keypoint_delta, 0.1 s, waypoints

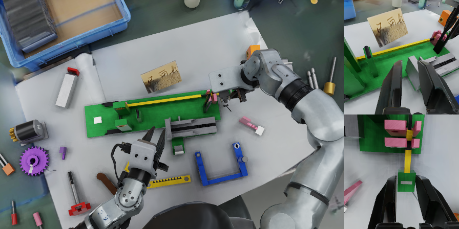R 152 792 202, -24 96 -10, -17 6 98, 22. L -33 737 89, 33 35 88, 94 -8 -32, 19. Camera 824, 0 98 18, 100 0 0

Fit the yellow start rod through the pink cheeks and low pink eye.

R501500501503499489499500514 L499501500504499498496500501
